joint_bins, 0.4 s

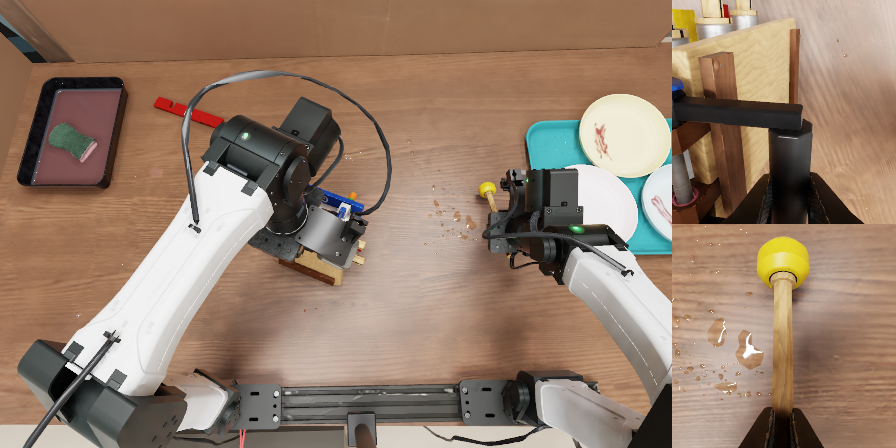R joints 1 78 39 -27 0 0, 298 -249 81, 42 0 -91, 0 -100 0, 9. L joints -30 93 90 -87 0 84, 243 111 215, -1 -1 -100, -91 41 0, 17. Camera 63 38 795, 33 2 -95, -2 -100 -3

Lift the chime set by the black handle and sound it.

128 128 128 128 128 128 0 137 118 118 126 128 142 0
